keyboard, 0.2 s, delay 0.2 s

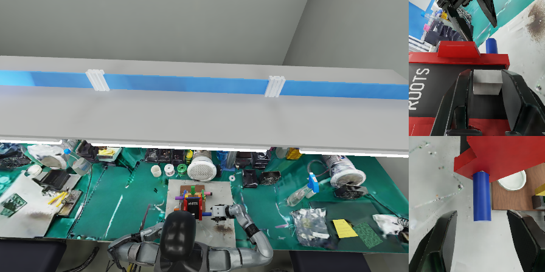R 67 979 259, -72 69 9, -2 -15 99, 44. L -43 965 228, 90 25 35, 1 79 -61, 26. Camera 1090, 2 76 64, 100 -2 0

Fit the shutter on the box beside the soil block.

R> x1 L> z17
